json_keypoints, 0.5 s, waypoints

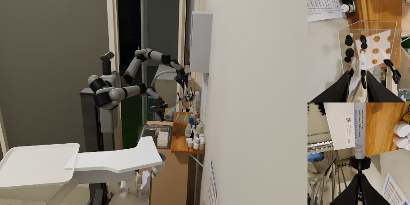R 385 -244 149, 28 -23 -93, 96 -2 29, 4. L 518 99 256, 32 -6 -95, -93 18 -32, 24. Camera 487 -1752 810, -10 93 -34, 99 10 0
{"right": {"points": [352.2, -216.0, 261.1, 373.9, -243.4, 145.6, 397.0, -243.9, 152.6]}, "left": {"points": [479.9, 105.2, 369.9, 497.9, 102.5, 249.4, 538.4, 94.6, 263.4]}}

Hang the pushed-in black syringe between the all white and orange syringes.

{"right": {"points": [352.1, -216.1, 260.6, 375.5, -243.4, 145.6, 394.6, -244.0, 151.4]}, "left": {"points": [503.2, 81.9, 349.6, 521.1, 79.1, 229.0, 561.8, 70.6, 243.2]}}
